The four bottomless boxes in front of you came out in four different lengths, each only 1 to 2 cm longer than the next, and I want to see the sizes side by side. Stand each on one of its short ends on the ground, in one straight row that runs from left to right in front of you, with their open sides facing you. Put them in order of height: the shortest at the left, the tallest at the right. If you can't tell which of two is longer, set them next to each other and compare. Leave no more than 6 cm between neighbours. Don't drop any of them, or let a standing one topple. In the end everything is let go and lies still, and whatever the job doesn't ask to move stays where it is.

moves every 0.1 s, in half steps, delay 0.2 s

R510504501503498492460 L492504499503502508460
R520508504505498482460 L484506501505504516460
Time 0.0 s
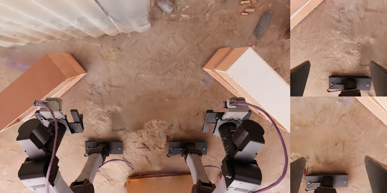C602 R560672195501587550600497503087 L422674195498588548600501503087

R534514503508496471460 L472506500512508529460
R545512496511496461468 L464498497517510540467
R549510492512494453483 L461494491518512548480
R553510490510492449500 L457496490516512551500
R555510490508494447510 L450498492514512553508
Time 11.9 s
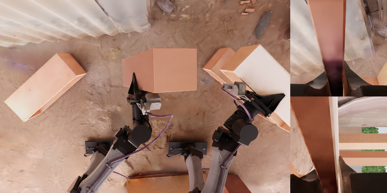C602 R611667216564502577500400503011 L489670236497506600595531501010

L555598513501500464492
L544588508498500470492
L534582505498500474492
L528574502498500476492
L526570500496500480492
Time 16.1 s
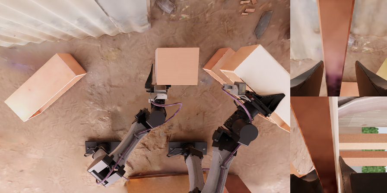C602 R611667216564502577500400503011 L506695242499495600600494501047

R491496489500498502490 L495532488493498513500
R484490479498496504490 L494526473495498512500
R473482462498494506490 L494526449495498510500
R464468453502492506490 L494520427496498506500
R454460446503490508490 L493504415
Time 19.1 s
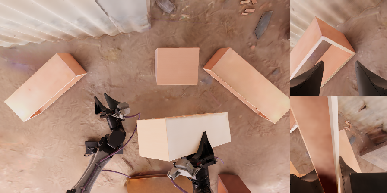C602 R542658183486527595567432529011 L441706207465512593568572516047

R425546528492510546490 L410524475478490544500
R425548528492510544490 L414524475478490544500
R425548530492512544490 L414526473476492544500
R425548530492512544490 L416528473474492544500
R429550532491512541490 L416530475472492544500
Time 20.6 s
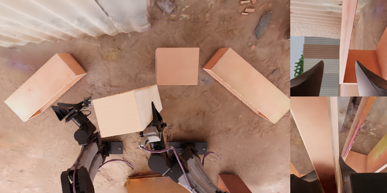C602 R497677205475510596595482526011 L389711195435501576503600502047

R482538579498520524490 L503522492490502501500
R487528583502520524490 L501524490490500499500
R489518585504520524490 L499524488492500499500
R491504586508520525490 L499518490494500500500
R493492580510520525490 L500512494
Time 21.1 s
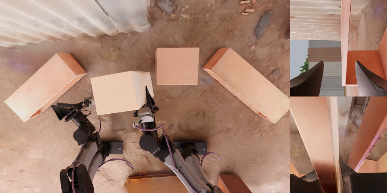C602 R491688219483508598597487518011 L389712195437502578500600498047

R495480566510516525490 L500504498
R495478556510514523490
R496480548510512521490
R494482544508512521490
R497484540507510519490
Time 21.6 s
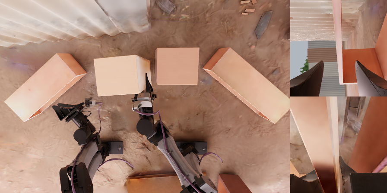C602 R491692231490503599599490510011 L389713194437504578501600495047

R497480534507510519490
R498480530507508519490
R496478530509508519490
R496482530509508519490
R496486530507508519490
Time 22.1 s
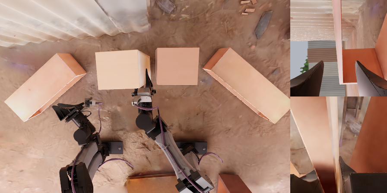C602 R491694235493502600599490507011 L389713194437504578501600495047

R498484526507506519490
R496480522507506519490
R496474520507506519490
R495474518505504518490
R495476518505504516490
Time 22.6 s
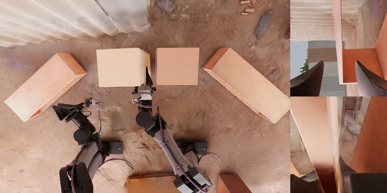C602 R491696237495501600599491505011 L389713194437504578501600495047

R495476518505504516490
R495478514505504516490
R497488508503504514490
R498496504501502510490
hold
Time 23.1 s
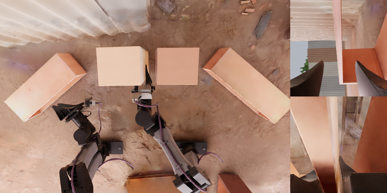C602 R491693238496499600600495504011 L389713194437504578501600495047

hold
hold
hold
hold
R500508500 L489502515
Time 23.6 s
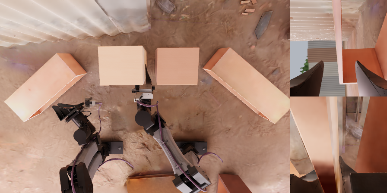C602 R491693239497498600600499503011 L389713194437504578501600495047

R498518502 L478504528500498498500
R498532502 L462502551
R500546500 L452488570508502501500
R502552496495500494490 L450488576510504501500
R504556494495500494490 L454488574510504501500
R507556491493500493490 L462486567510504503500
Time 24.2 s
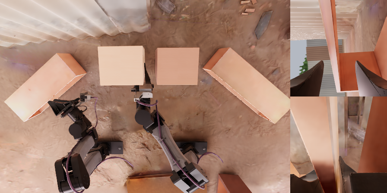C602 R489694240497495600600501503011 L382716200435506576502600494047

R509558489491500491490 L467486558510504503500
R509554487489500489522 L476488542508504501500
R509550487491500491522 L481486535506504500500
R510550473489500489517 L488486527506502500500
R512566457484500481500 L492492521
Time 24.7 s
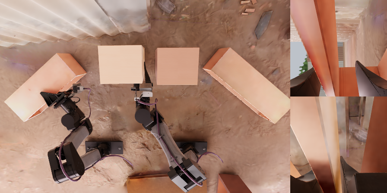C602 R489694241498492600600506502023 L374716210436503577501600497047

R513568439482500476500 L495496516502502498460
R514578425480498474500 L495494514502502500460
R511588417478498472500 L495492514504502500473
R513590415478498470500 L497504512500502498491
R515590413478500470500 L497504512498502498491
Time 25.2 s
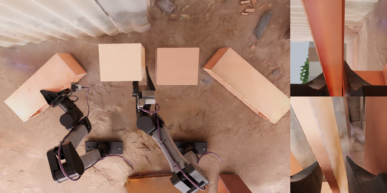C602 R489690234499488599599512502032 L374714211436500577499600500011

R517588413478500470500 L497504512498502498491
R532590426477502464500 L497504512
R545594439475502460500 L497504512
R568600451470504449507 L497492512
R582604457467502441507 L497480512
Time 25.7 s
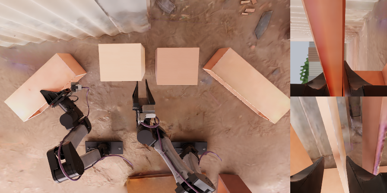C602 R490690223499489599599512503032 L374714211436500577499600500011

R593602461465504437510 L497456512
R601602466465504433506 L499434510
R597604466468502431509 L502414506
R589606465468500431506 L499398508511500507490
R569604468467498437500 L497394512515500511490
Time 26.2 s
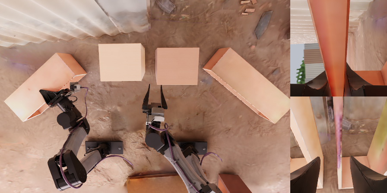C602 R504692219504498600600497496045 L373713211437508577505600494011

R559602469467496441500 L495398514519500514490
R553600468468496445500 L495400516521500516490
R551600468470496447500 L495402518523500516490
R547600468470496449500 L495402518523500516490
R538600471470496451500 L495402518523500516490
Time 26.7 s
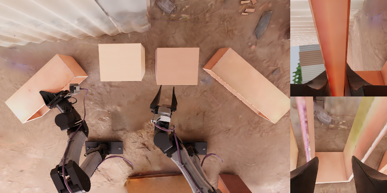C602 R515694217509502600598480492049 L374712210437513577508599489011

R535600471470496453500 L495402518523500516490
R533600471470496455500 L495408516521500516491
R536600471470496455500 L495426512517500513491
R536596471469496457500 L498458506509500507491
R535598471469496457500 L500488502
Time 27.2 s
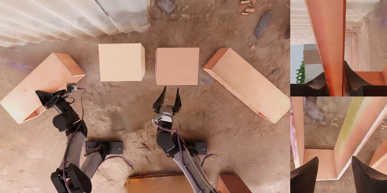C602 R520695216511503599596473490049 L373704212437506577503600496011

R527596470469494459500
R522596472471494462500
R518594473471494465500
R518596473471494465500
R516594475473494468500
